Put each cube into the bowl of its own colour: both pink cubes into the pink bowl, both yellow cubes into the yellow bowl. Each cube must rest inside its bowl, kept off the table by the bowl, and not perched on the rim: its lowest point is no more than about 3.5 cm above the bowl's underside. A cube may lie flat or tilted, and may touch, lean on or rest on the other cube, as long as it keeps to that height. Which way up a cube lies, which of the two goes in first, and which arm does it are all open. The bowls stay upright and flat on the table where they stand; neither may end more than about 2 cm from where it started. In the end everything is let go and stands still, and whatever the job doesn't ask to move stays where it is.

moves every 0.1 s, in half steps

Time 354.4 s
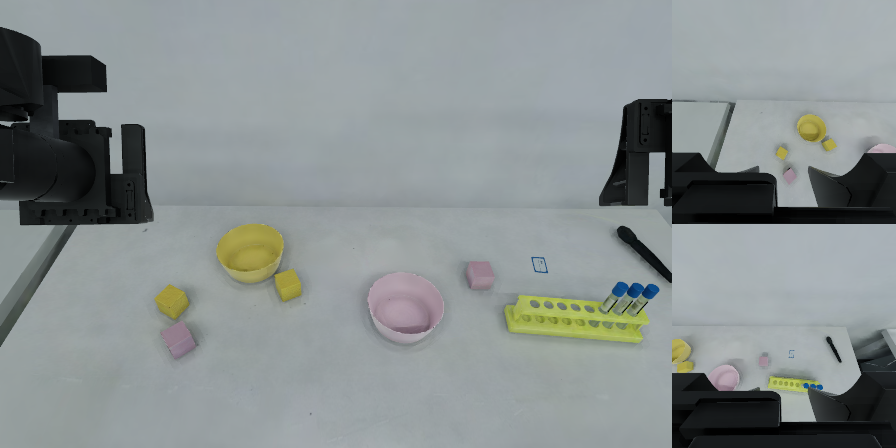C544 R588577341499567574600500501073 L437584341499566575600499502074

L508514484495492498500
L516528465488482498500
L518550458481474495500
L514574454474466493500
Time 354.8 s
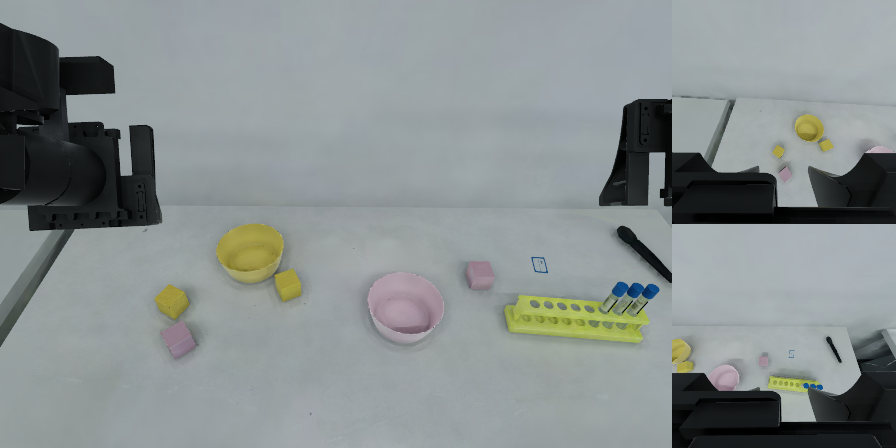C544 R588577341499567574600500501073 L440585339496567574600498508074

L502592456468460491500
L497598460467458492500
L495598467466458490500
L497598471468458489500
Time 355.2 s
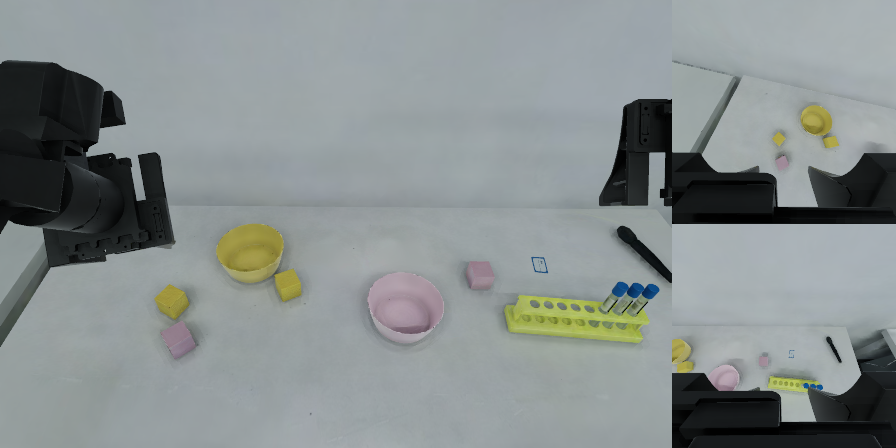C544 R588577341499567574600500501073 L441595335487575565596494526074

L498596473469458489500
L500594472469460487500
L500594472471460486500
L500596472472460485500
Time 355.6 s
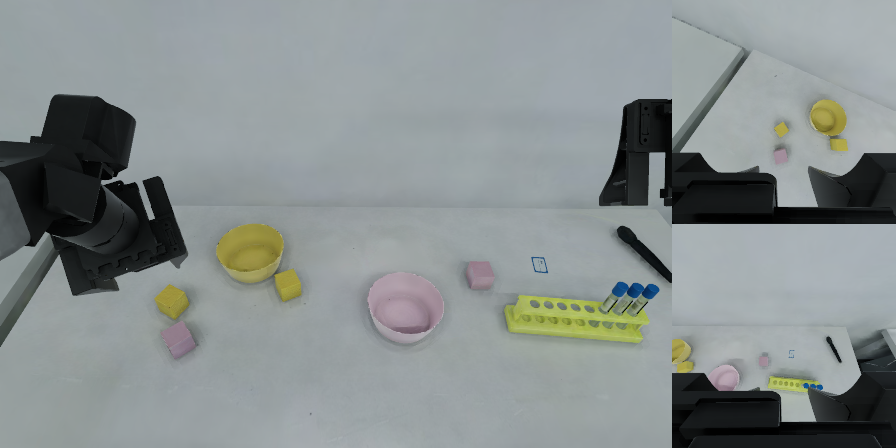C544 R588577341499567574600500501073 L442606334482582554590491543074

L498596473472462485500
L497588477478464487500
L500576483482470488500
L498556486488478492500
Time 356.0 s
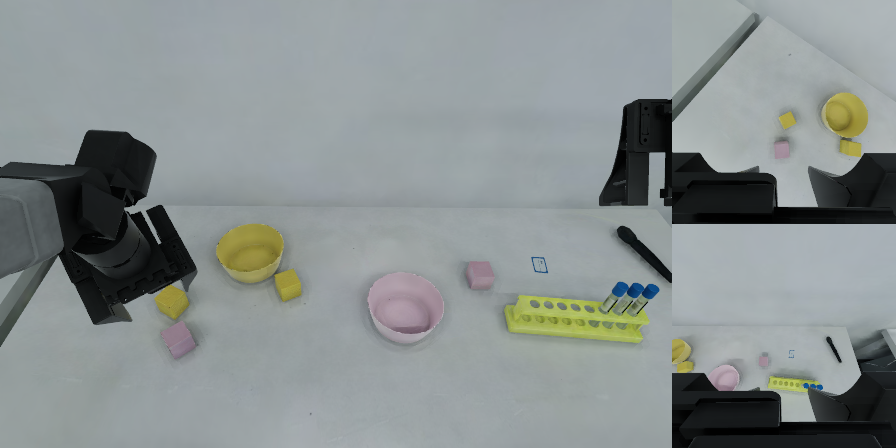C544 R588577341499567574600500501073 L442616332480588543582491557074

L496548491488486496500
L498544494488492498500
L497546493487494499500
L497544493487496501500
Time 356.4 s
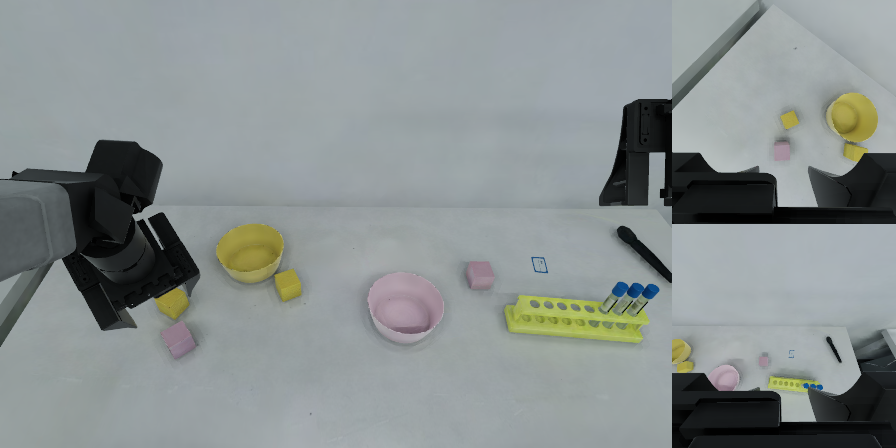C544 R588577341499567574600500501073 L442620332480590540580491560074

L496542491487496501500
L498542490487496501500
L497542488487496501500
L497538488489496500500
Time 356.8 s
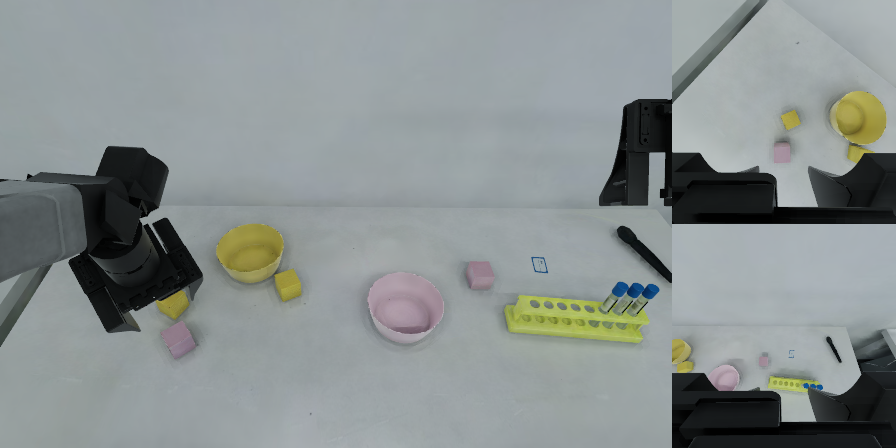C544 R588577341499567574600500501073 L443623333480590537579493561074

L497532488489498500500
L497528486492498501500
L496526484492498501500
L496524484492498501500
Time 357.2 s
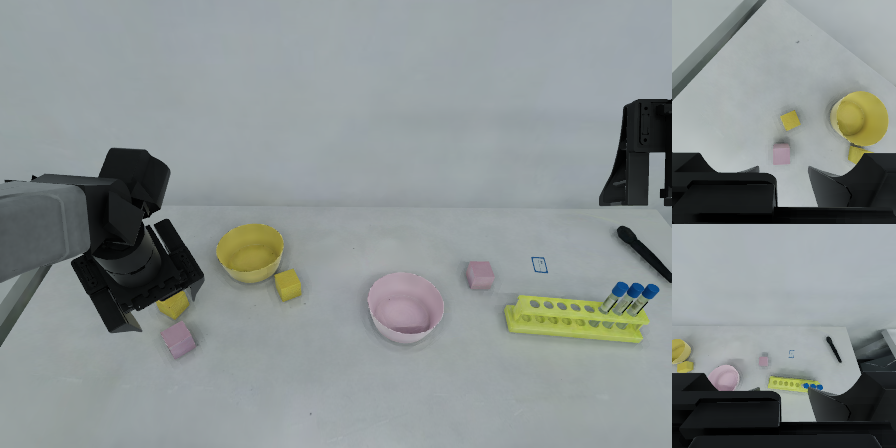C544 R588577341499567575600500501073 L443624333480591537579493561074

L496524484492498501500
L495524483492498501500
L496522484492498501500
L496514491494498500500
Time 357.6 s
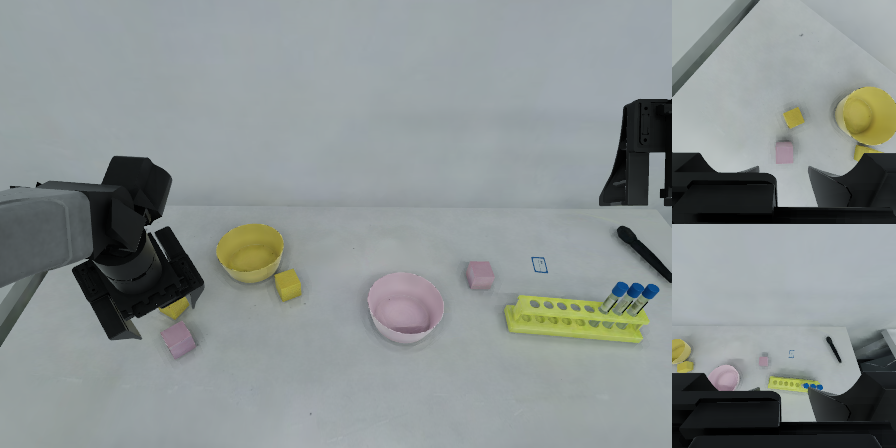C544 R588577341499567575600500501073 L442626332479592534579495561074

L498506496
hold
hold
hold
L499522507496500502500
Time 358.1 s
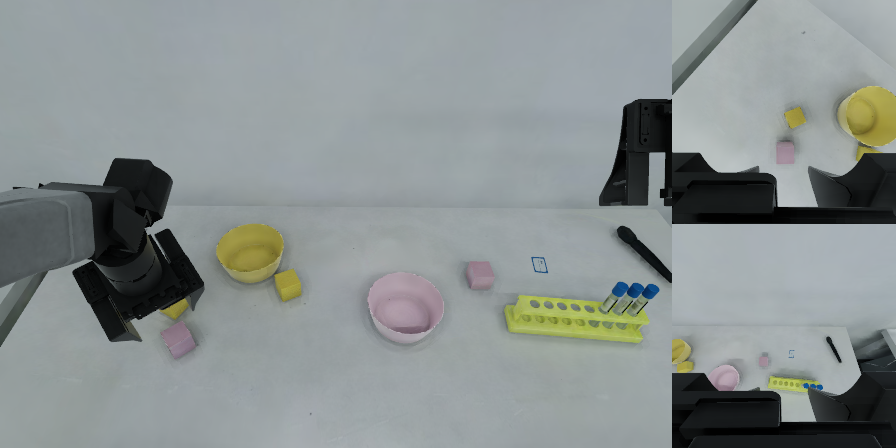C544 R588577341499567575600500501073 L442627332479592534579495562074

L499546513492498501500
L499564518489498500500
L499568520489498500500
L500554522496498500500
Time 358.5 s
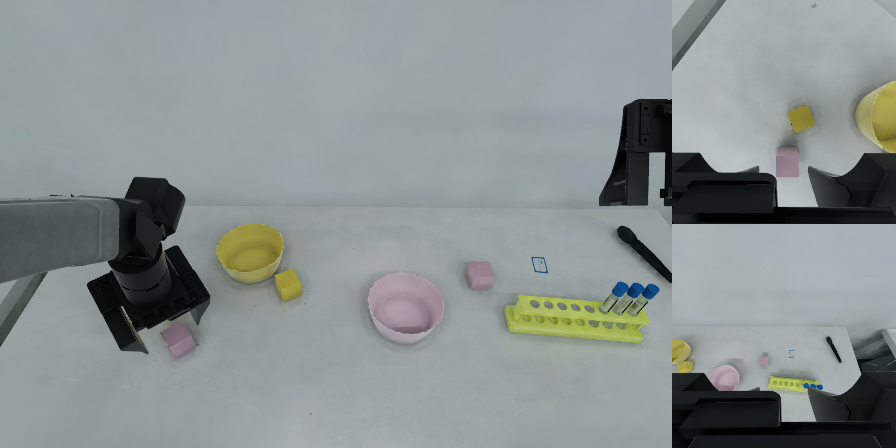C544 R588577341499567575600500501073 L442637332478594525578502563074

L502542521498500501500
L501522519503500501460
L502510514504500500460
L502500514504500500460
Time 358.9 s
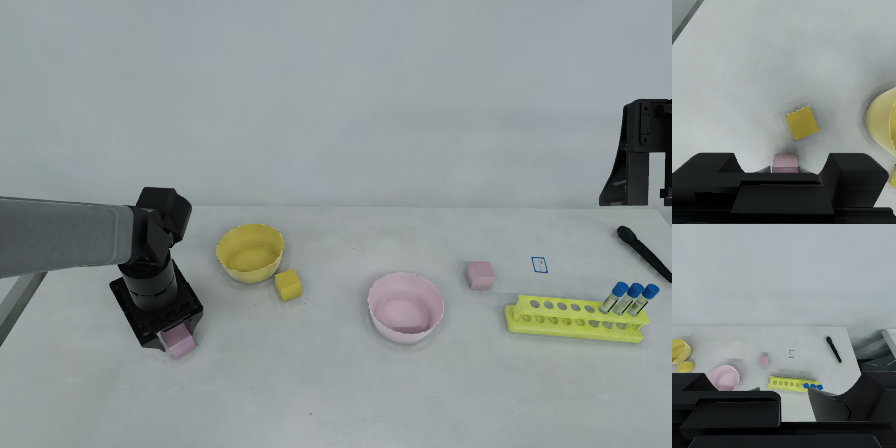C544 R588577341499567575600500501073 L442642333478595523578503563036

L502498510504500500460
L501498508502500499468
L501498508502500499469
L503498507502500499469
L502474516513500499490
L503450524521500498490
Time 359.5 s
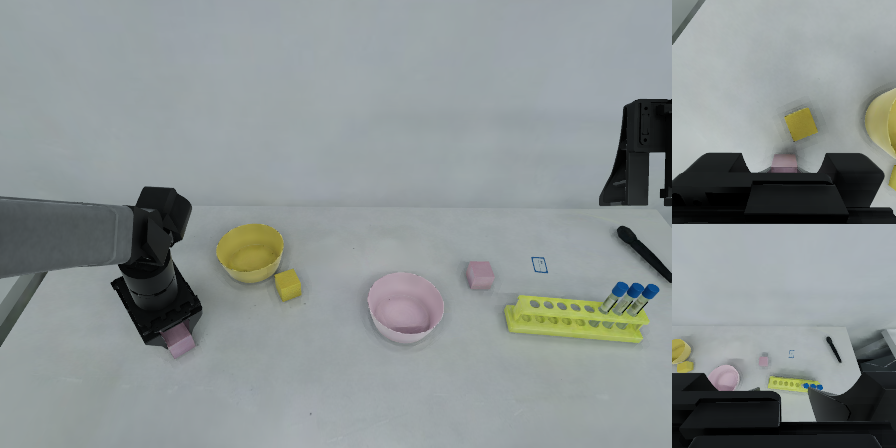C544 R588577341499567575600500501073 L442641334478594524578502563031

L504412526525506498490
L504378526525510498490
L523360519519522499490
L541354511511532500490
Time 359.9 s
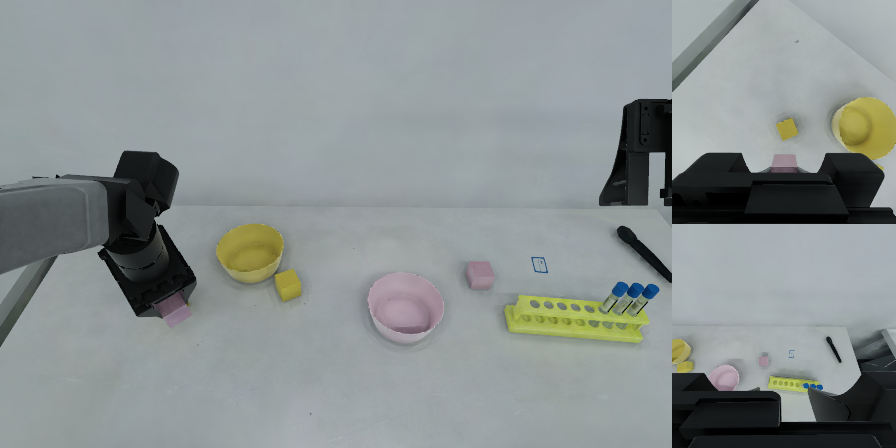C544 R588577341499567575600500501073 L443625339479590538580493560031

L561388497503536501490
L579422483496538500490
L583460475492536501490
L583476475492534501490
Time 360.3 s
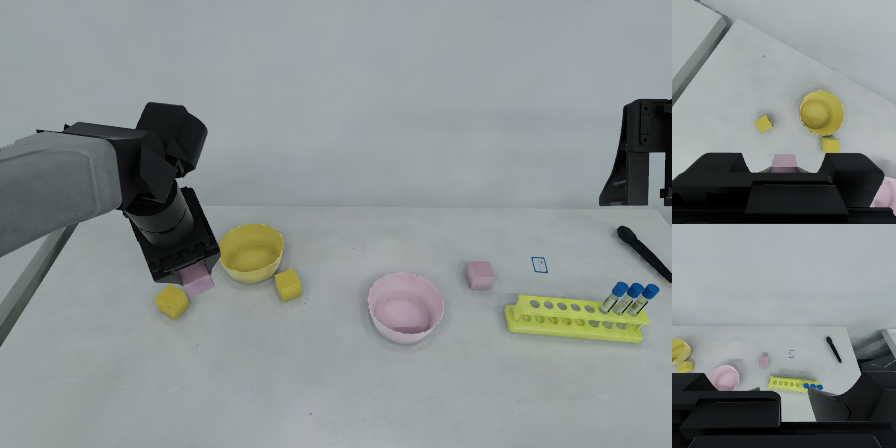C544 R588577341499567575600500501073 L455613341485589544589492545031

L582486484494532500490
L583492492496532500490
L583496497496532502490
L585496498498532501490
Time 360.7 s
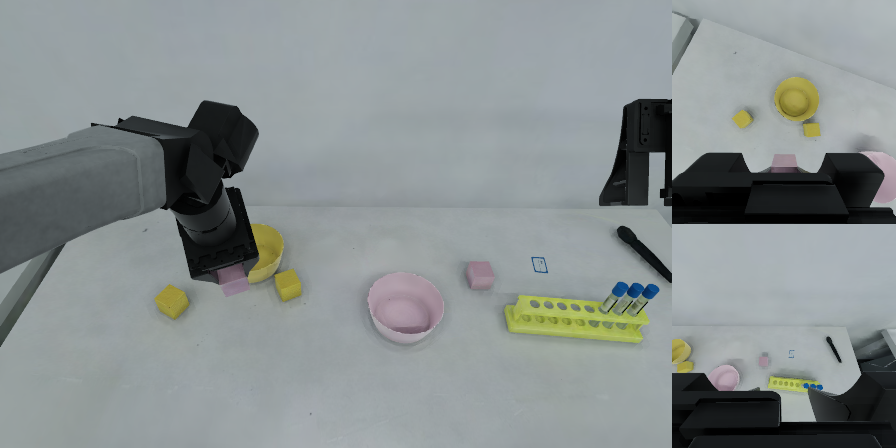C544 R588577341499567575600500501073 L468613341492589545595493531031

L586494500500534500490
L587492501500534500490
L586492504502534499490
L589492507502534499490
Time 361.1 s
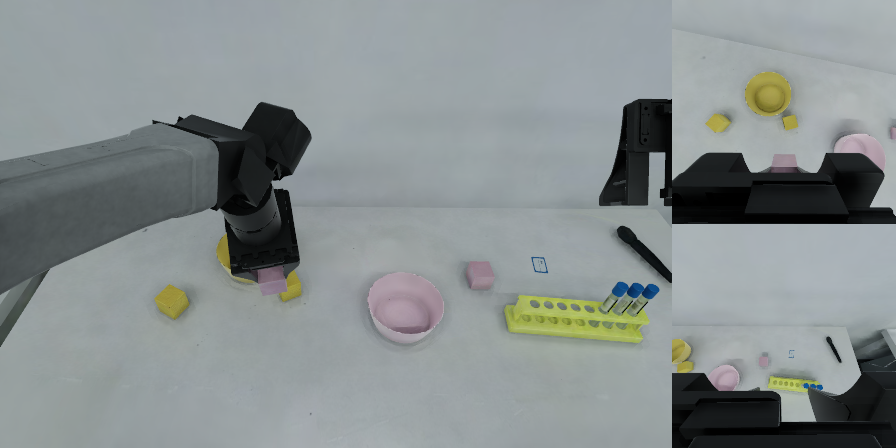C544 R588577341499567575600500501073 L481613341498589546599494516031

L588492505501534497490
L591492506501534497490
L591492506501534497490
L590492504501534497490
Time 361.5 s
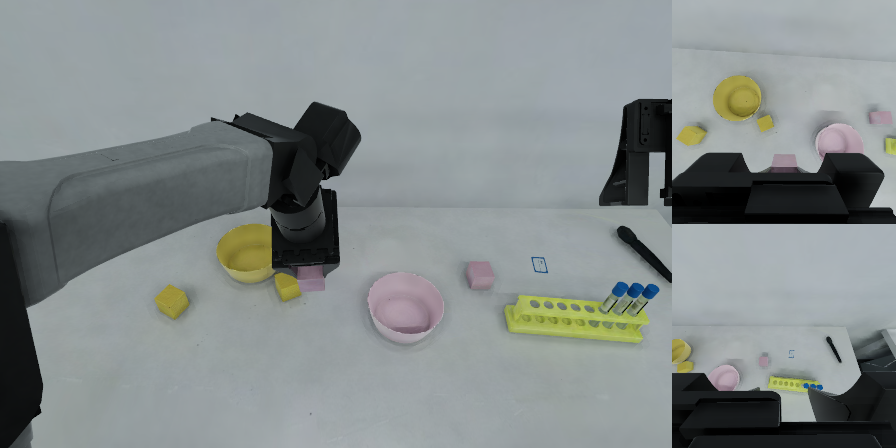C544 R588577341499567575600500501073 L495613343505588546600494500031

L590494503501534497490
L589496501502534499490
L589498501502532499490
L589498501502532499490
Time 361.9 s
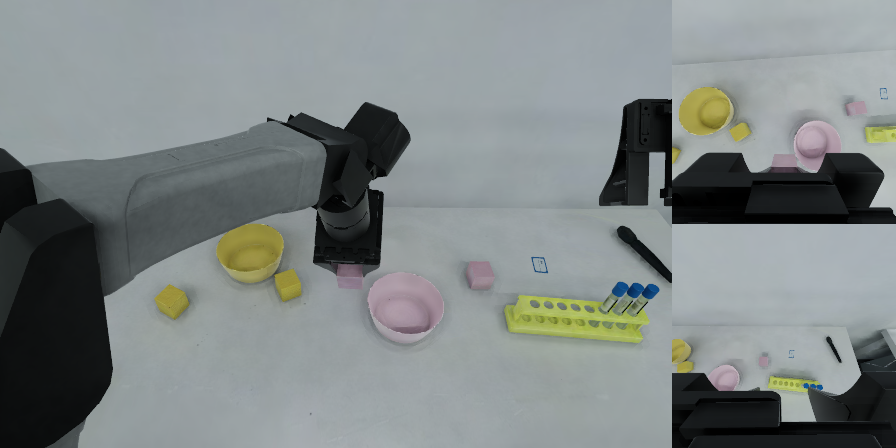C544 R588577341499567575600500501073 L509614344512587547599494486031

L588500499499532498490
L585502498499530498490
L556502495498522501490
L548506491496520502490
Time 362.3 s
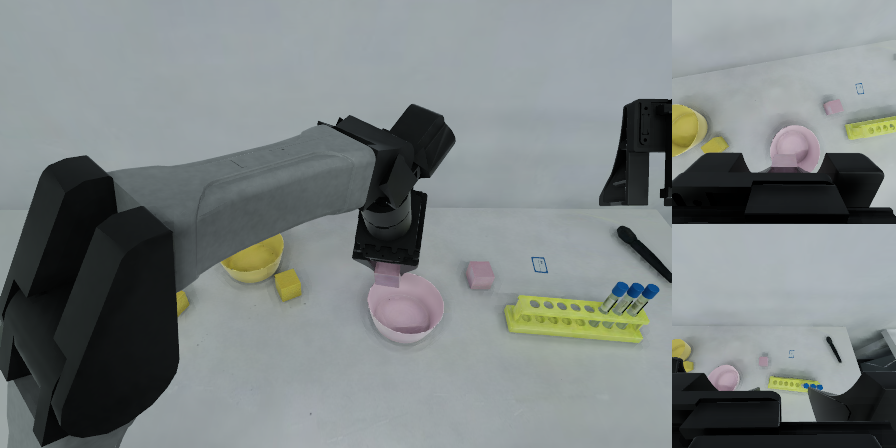C544 R588577341499567575600500501073 L521615346519586547596493474031

L541508490497518503490
L547508494496518502490
L537508489496516502490
L523514487493512505490
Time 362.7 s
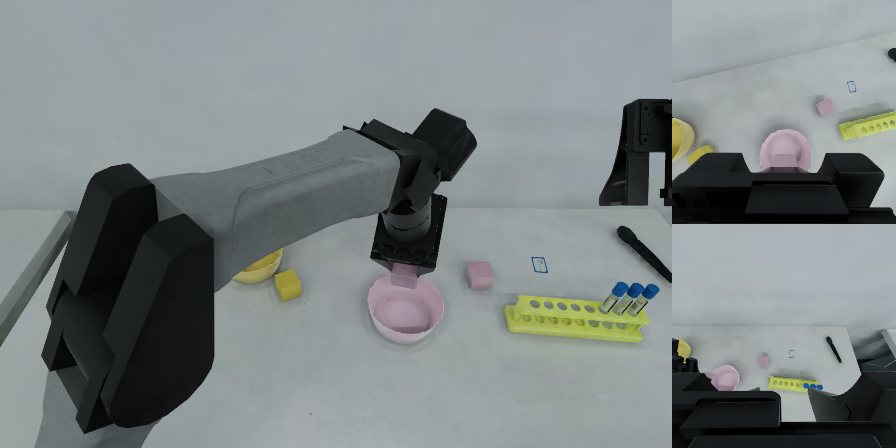C544 R588577341499567575600500501073 L527616346521586546595493469031

L509518485491510506490
L508520488491508506490
L507520486491508506490
L507520486493506505490
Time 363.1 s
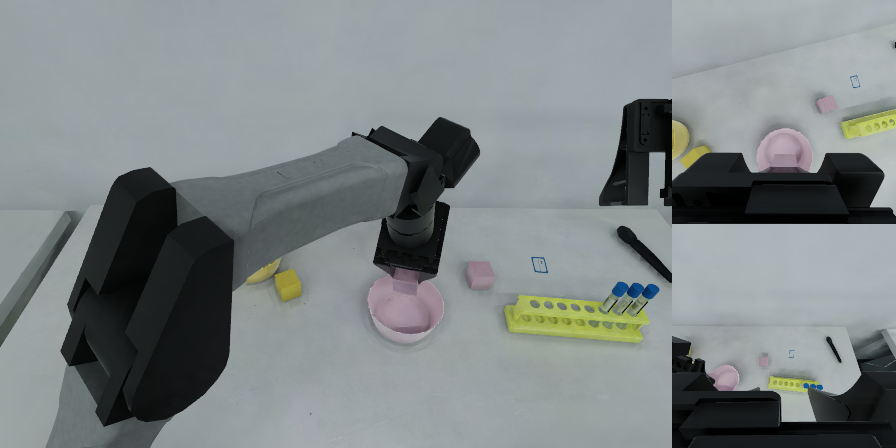C544 R588577341499567575600500501073 L528620346520588544595494468031

L508516488493506505490
L510516487493506505490
L508512488493506505490
L506508487494506502490
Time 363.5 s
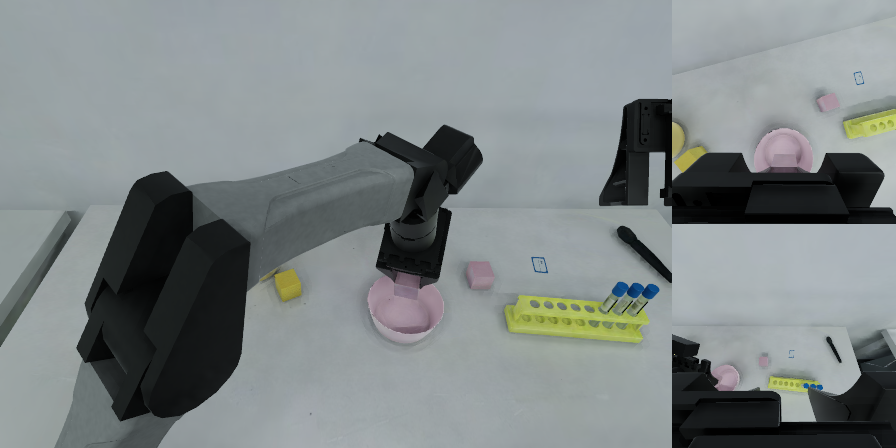C544 R588577341499567575600500501073 L529622346519589542595495468031

L503502486494506502490
L504498488496506502490
L504498488496506502490
L504498488496506502490
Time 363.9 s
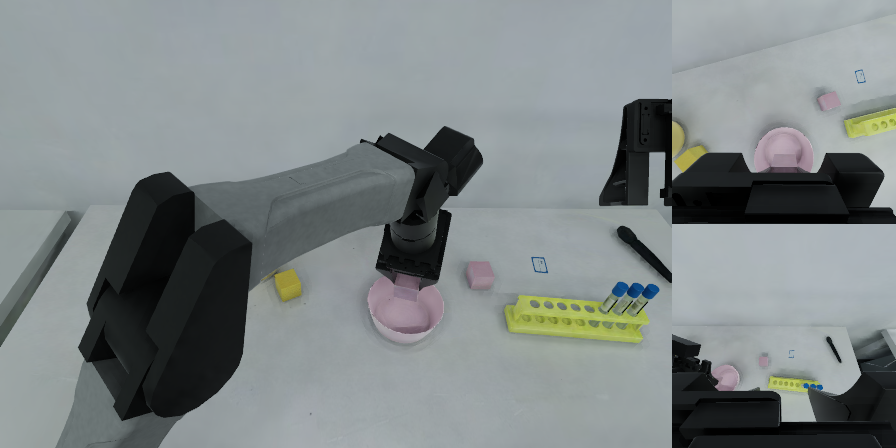C544 R588577341499567575600500501073 L529622346518589542595496468031

L504498490496506502490
L504498494
L503500497
L499504498
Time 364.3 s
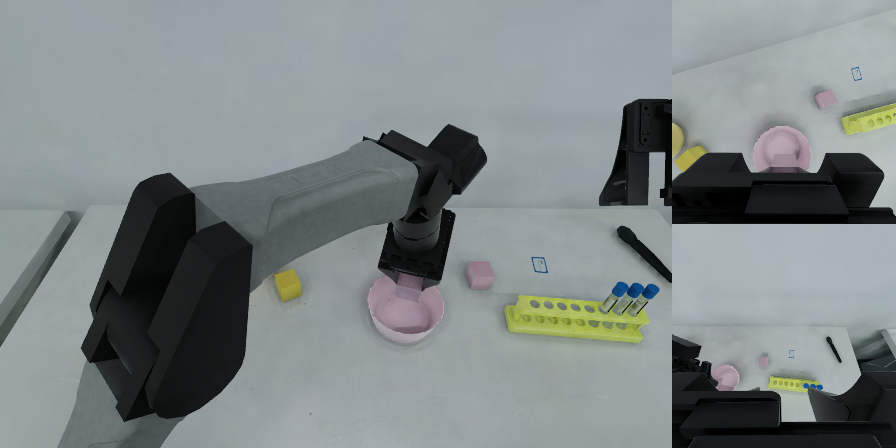C544 R588577341499567575600500501073 L529622345519590540594496466031

L499506498
hold
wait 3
L500524494497500503490
L497548488490500508490
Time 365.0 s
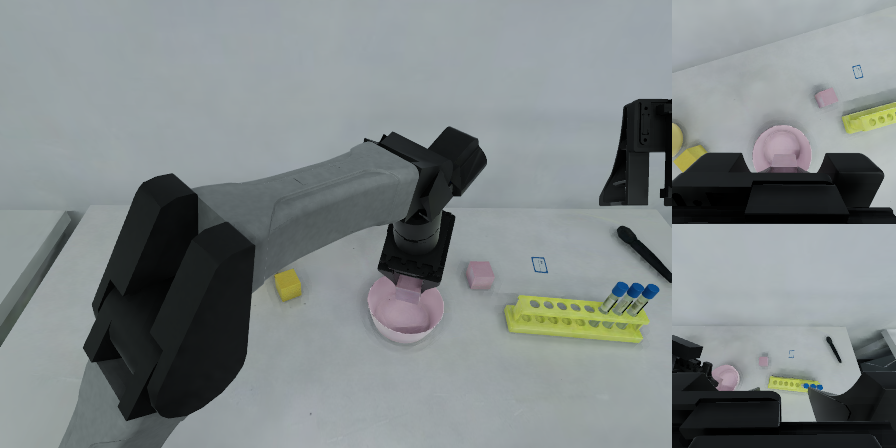C544 R588577341499567575600500501073 L529623345518590539594496465031

L496570484487500512490
L493582483486500514490
L492570486487498512490
L491554489490498508490
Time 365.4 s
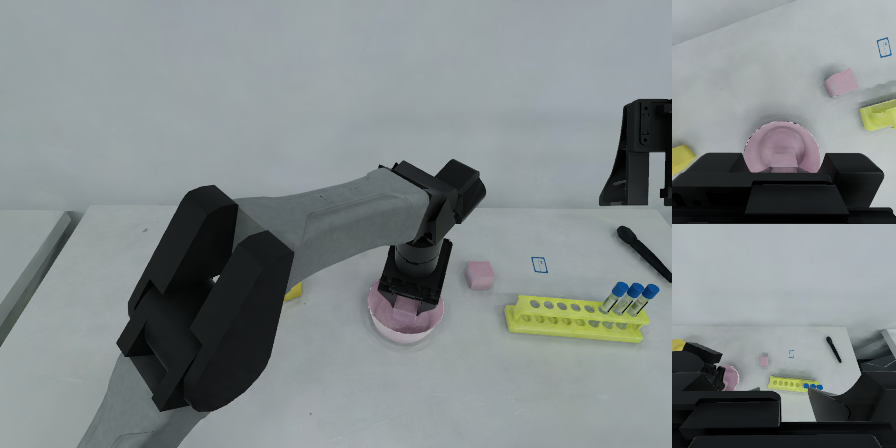C544 R588577341499567575600500501073 L529634342512593533594500465031

L492536490491498506490
L491530493493498505490
L493520494495496504490
L494514496
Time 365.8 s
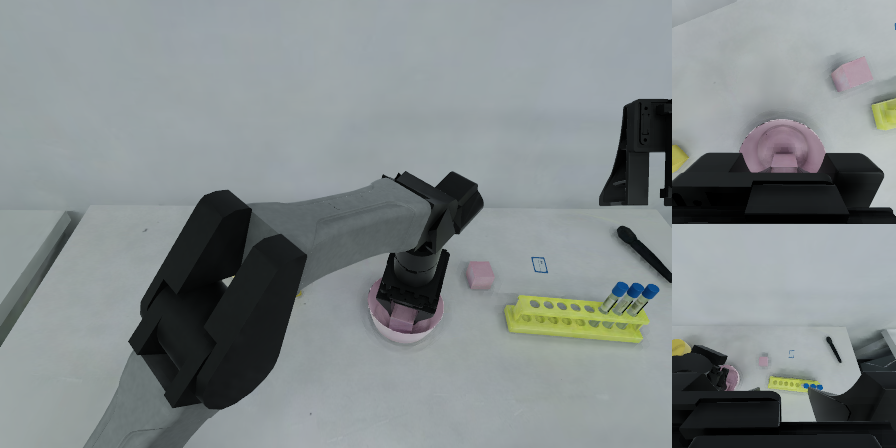C544 R588577341499567575600500501073 L528638342510595531593502464031

L495506498498496501514
L497502499500498500514
L497500499500498500514
hold
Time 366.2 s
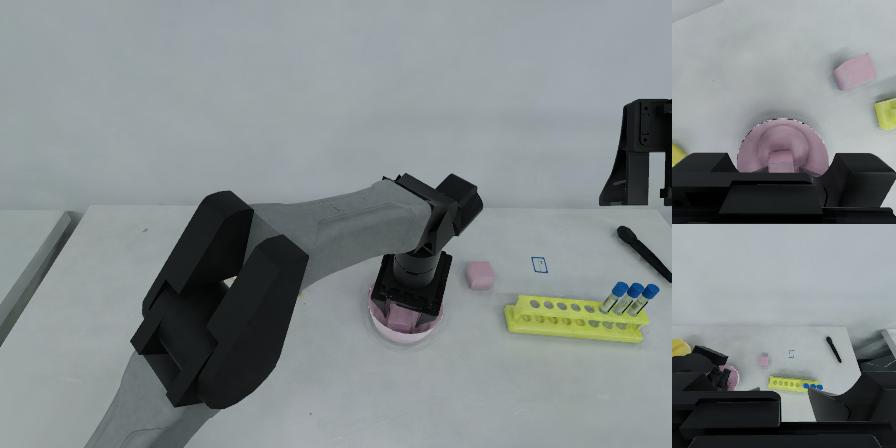C544 R588577341499567575600500501073 L528639341510595530594502465045

hold
hold
hold
L503470503504500494500
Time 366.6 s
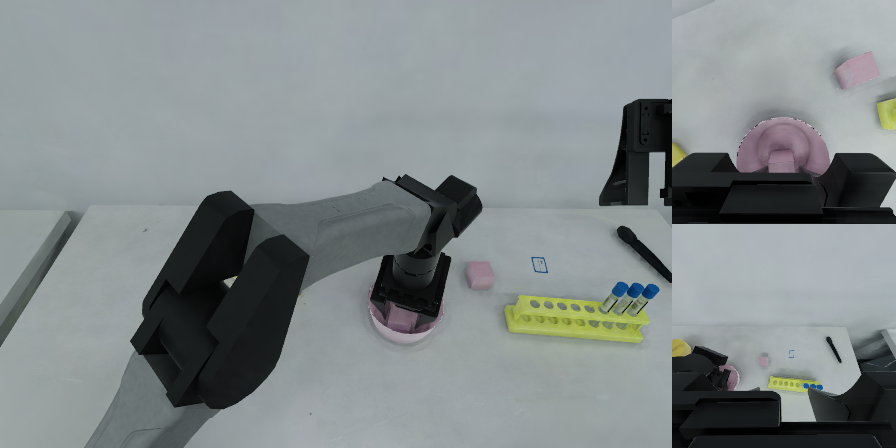C544 R588577341499567575600500501073 L528639341509595530594502465045

L508438510511500489500
L505392513517500482500
L502350516521500478500
L475354519518502482500
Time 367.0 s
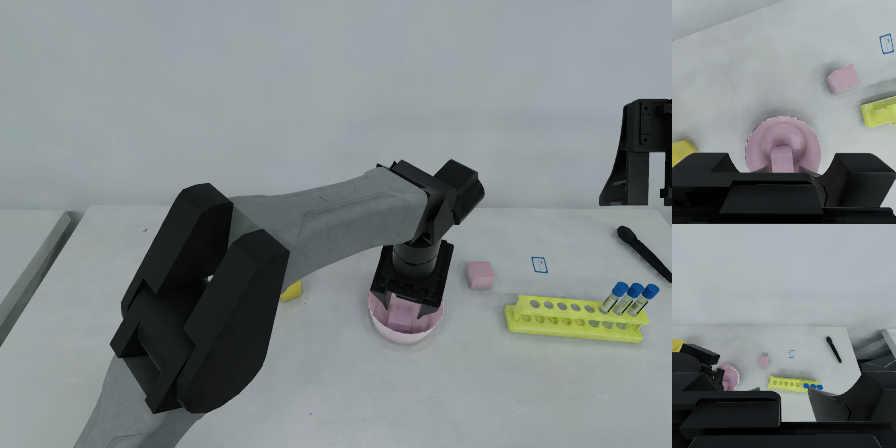C544 R588577341499567575600500501073 L528630341514593534594499465045

L448384515514502488500
L420432511507504497524
L402472509502504504524
L408486512503506503514
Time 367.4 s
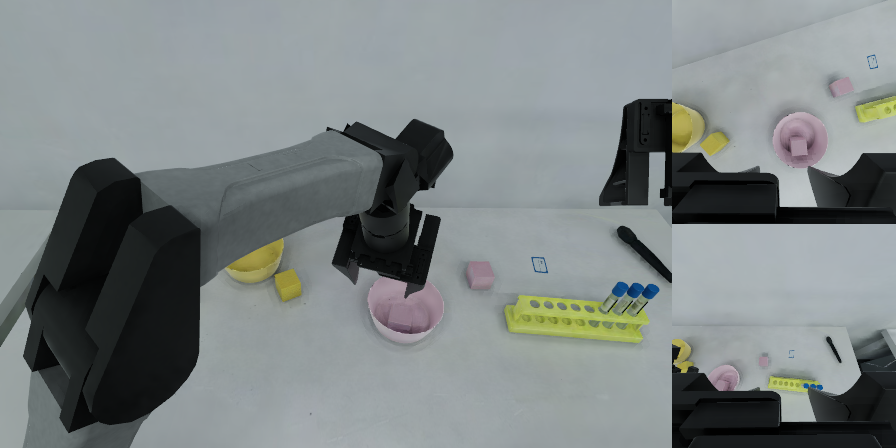C544 R588577341499567575600500501073 L516620342515592536594498466071

L416482512506510500500
L422472514509512496500
L427464521513512495500
L425464524513512495500
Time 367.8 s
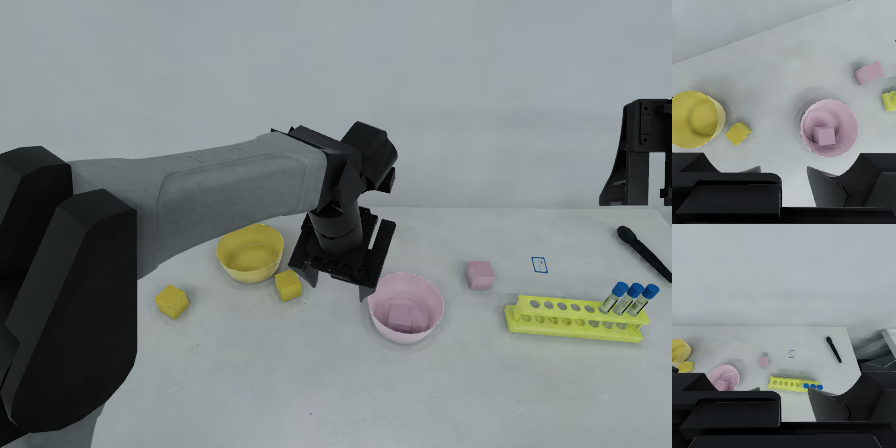C544 R588577341499567575600500501073 L501621342513593534594499465070

L425468522514512497500
L423474518512512497500
L421476517512512497500
L421476519512514497500
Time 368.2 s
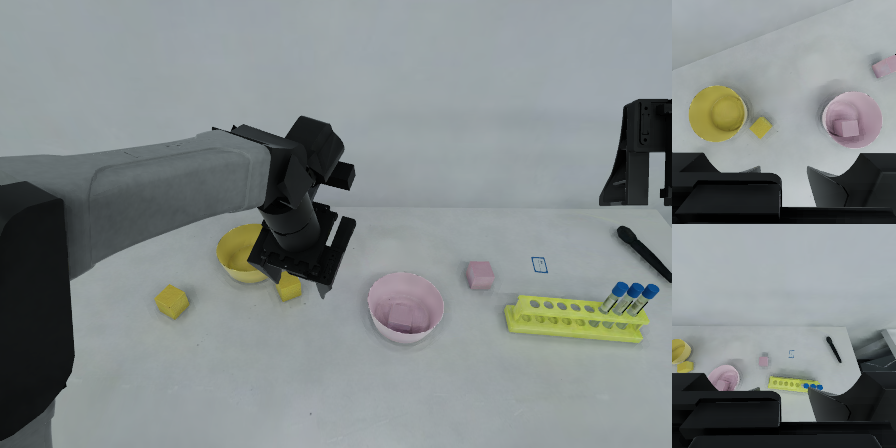C544 R588577341499567575600500501073 L488621343514593534593500463070

L419476520513514499500
L421476519513514499500
L421476517511514500500
L421478517511514500500
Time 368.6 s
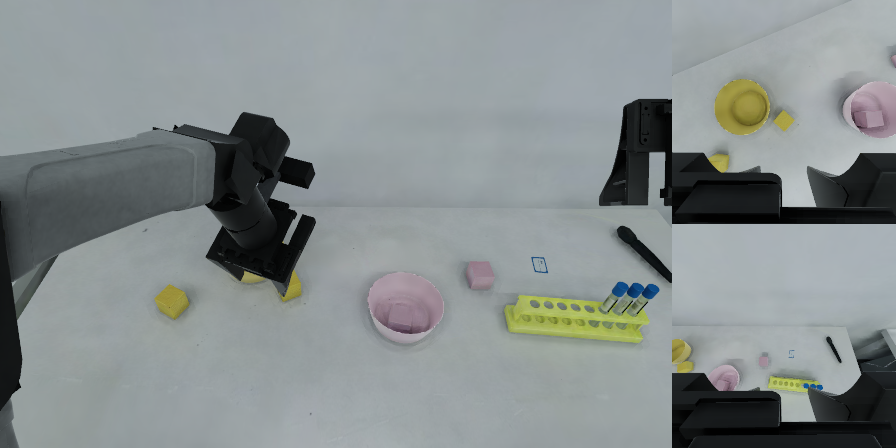C544 R588577341499567575600500501073 L474621344514593534592501461070

L418480516511514500500
L417482514512514502500
L417482514512514502500
L420482515512514502500
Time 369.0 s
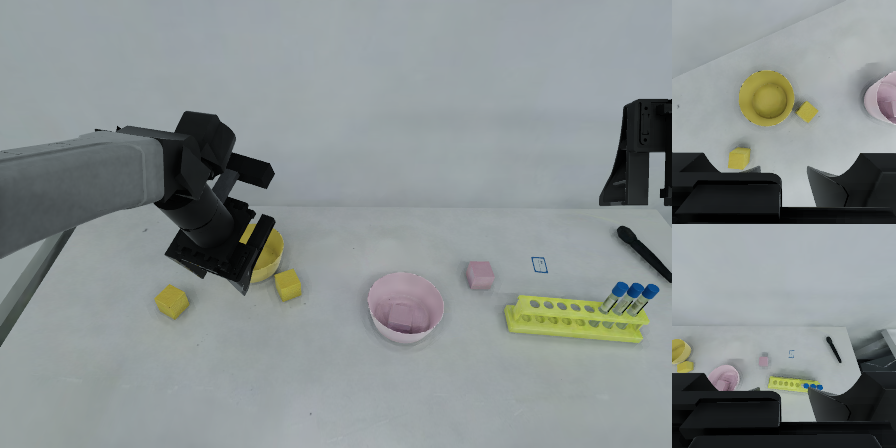C544 R588577341499567575600500501073 L460621345514593534591502459070

L418484516512514502500
L417488514512514502500
L417490514512514502500
L447486513512514502500
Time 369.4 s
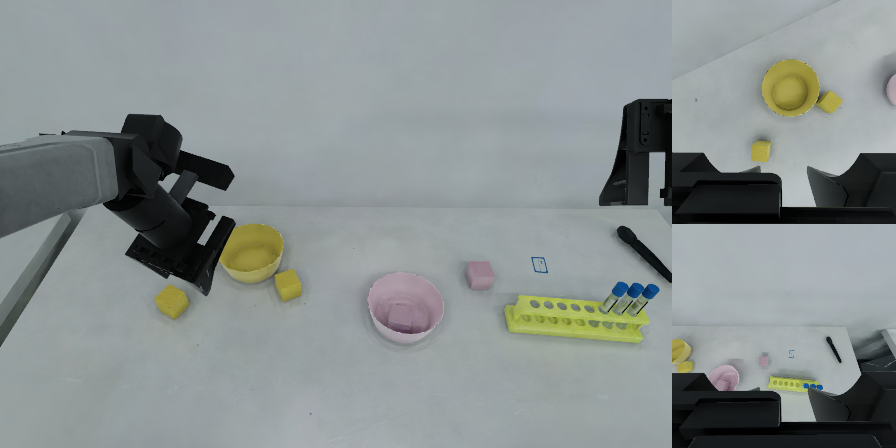C544 R588577341499567575600500501073 L446623345514593534591502458070

L454488514512514502500
L457490515512512502500
L456494514512512502500
L461492511510508503500
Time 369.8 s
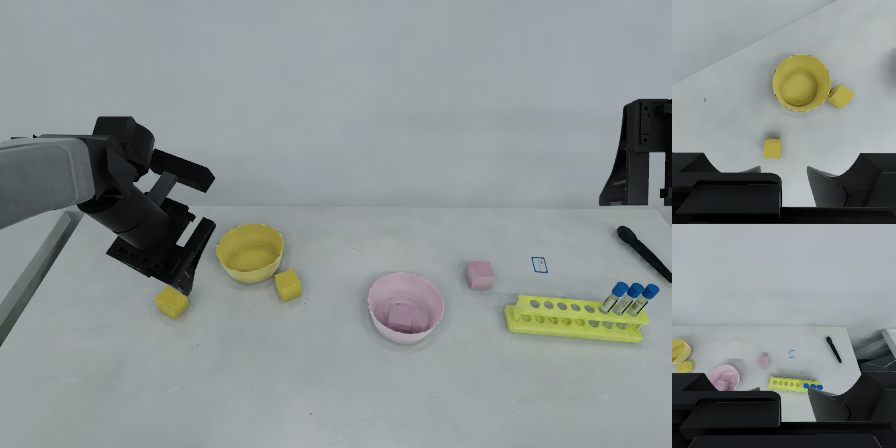C544 R588577341499567575600500501073 L439623346515592535589503455070

L473500513507506501500
L486506514504506500500
L491512515503506501500
L493518514
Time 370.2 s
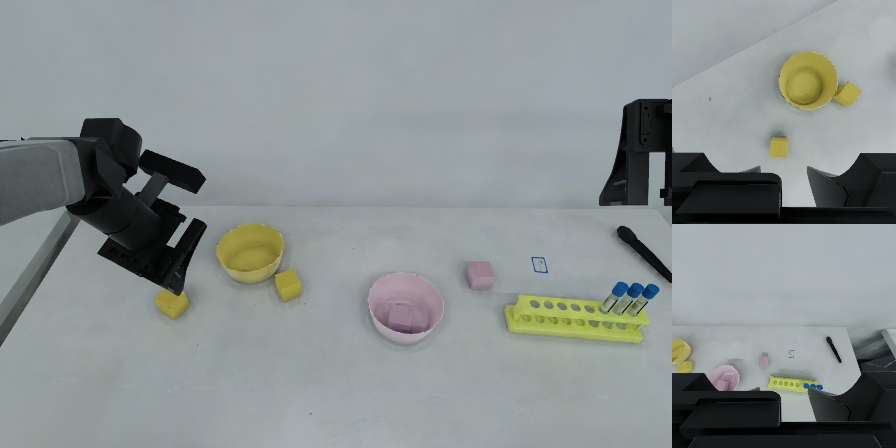C544 R588577341499567575600500501073 L437624347515592536589503454070

L493520514498506501500
L492518512
L490518513
L489510515
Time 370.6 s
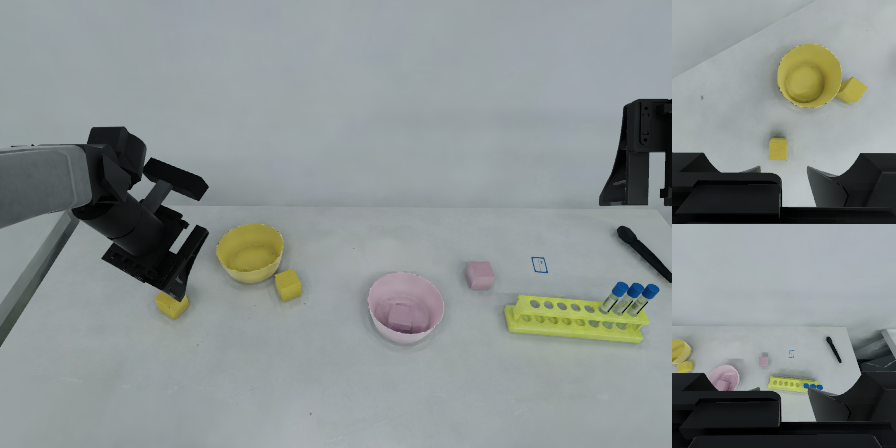C544 R588577341499567575600500501073 L436627347516593533588502453070

L491506515
L492504512
L493502509
L495502509
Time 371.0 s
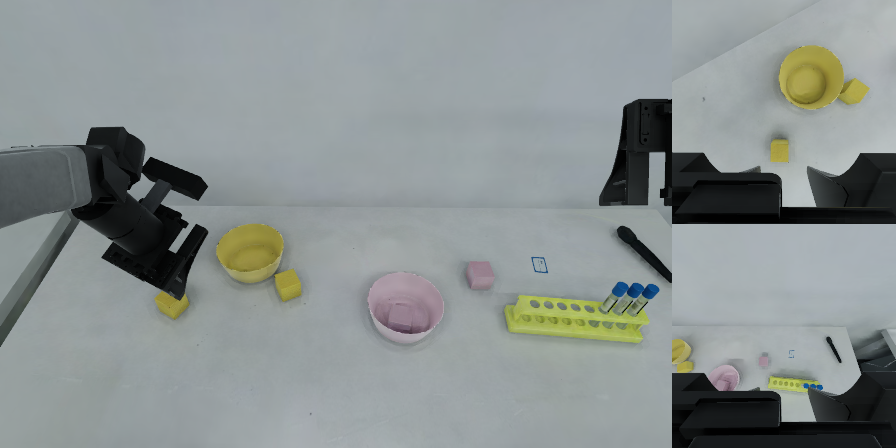C544 R588577341499567575600500501073 L436628348516593534588503453070

L494502507
L496502506
L498500505
hold
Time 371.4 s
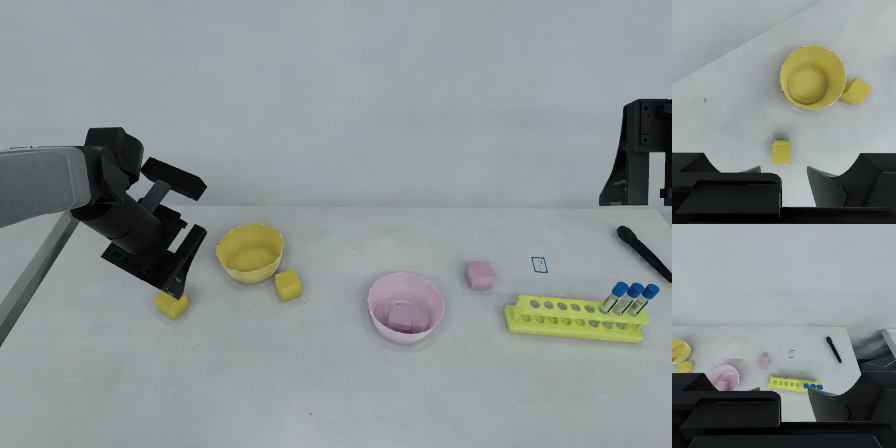C544 R588577341499567575600500501073 L436628348516592535588503452070

hold
hold
hold
L499522509497498499500
L499542518495498498500
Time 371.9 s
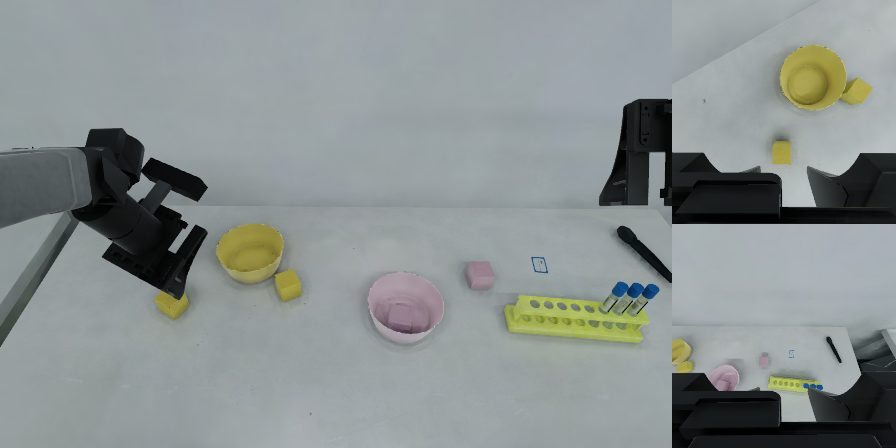C544 R588577341499567575600500501073 L436630349516593534587503452070

L497560520493498499500
L498562522
L499544524499498498500
L499532524
